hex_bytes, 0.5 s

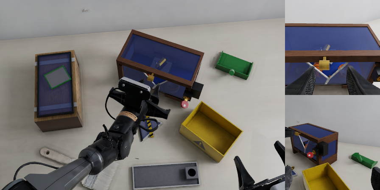R 271 732 211, -34 10 94, 94 -1 34, 100. L 18 774 412, 38 34 86, 92 -1 -40, 41. Camera 950, 0 89 45, 100 0 0

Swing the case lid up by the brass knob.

8008008008008008000008007F38058088037FA962
